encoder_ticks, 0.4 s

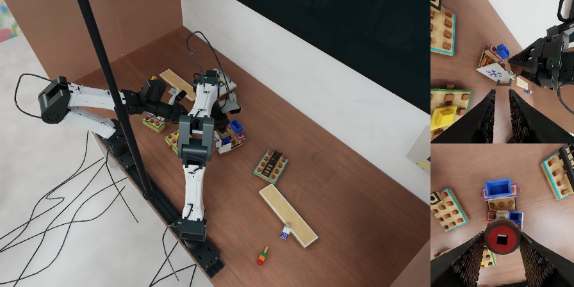R joints 43 118 105 -68 12 58, 345 17 142, 25 -6 -97, -28 -96 -1, 51. L joints -16 55 21 1 22 -50, 268 103 154, 65 -58 -49, 2 -62 78, 24. Camera -168 -549 1070, 38 44 -81, 76 -65 0
2532,3390,3242,1273,2186,2705,51,1863,2671,2288,2062,2299,1474,24

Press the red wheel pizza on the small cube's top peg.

2528,3410,3244,1284,2186,2701,11,1856,2672,2294,2053,2309,1470,24
